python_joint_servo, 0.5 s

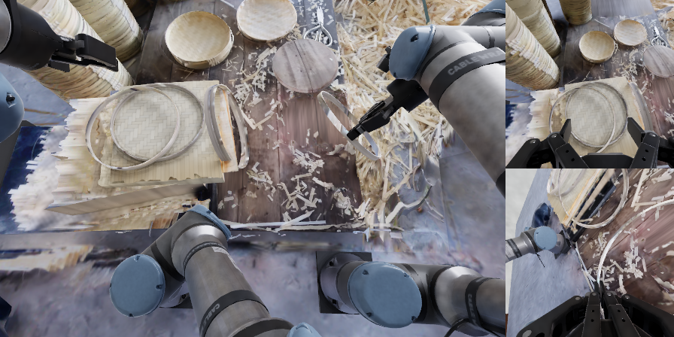R joints -91 -90 -110 -99 127 -65, 353 -225 303, -37 61 -70, 67 -34 -66, 4. L joints -44 -53 -110 -87 69 42, 375 308 496, 48 -2 -88, -1 -100 2, 87. Camera 68 6 821, 34 3 -94, 3 -100 -2
right.servo_j([-1.587, -1.567, -1.924, -1.721, 2.223, -1.143])
right.gripper.move(0.004)
left.servo_j([-0.771, -0.930, -1.924, -1.512, 1.206, 0.737])
left.gripper.move(0.087)

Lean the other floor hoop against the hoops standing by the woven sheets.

right.servo_j([-1.342, -1.618, -2.073, -1.142, 2.692, -0.317])
right.gripper.move(0.000)
